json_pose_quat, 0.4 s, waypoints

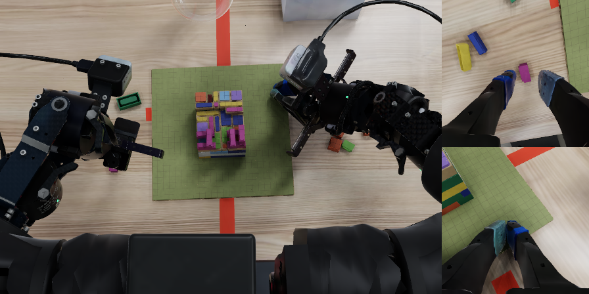R 317 -77 13, 42 67 -62, 85 -53 0, 0. L 236 148 43, 17 -6 -98, -29 -96 0, 23. Camera -15 -2 849, 29 1 -96, -3 -100 -1
{"right": {"position": [0.317, -0.077, 0.013], "rotation": [0.212, -0.788, -0.435, -0.382], "gripper": 0.000}, "left": {"position": [0.236, 0.148, 0.043], "rotation": [0.015, 0.985, -0.145, 0.087], "gripper": 0.023}}

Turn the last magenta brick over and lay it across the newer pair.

{"right": {"position": [0.318, -0.075, 0.015], "rotation": [0.212, -0.786, -0.433, -0.386]}, "left": {"position": [0.270, 0.142, 0.059], "rotation": [0.034, 0.925, -0.368, 0.086], "gripper": 0.026}}
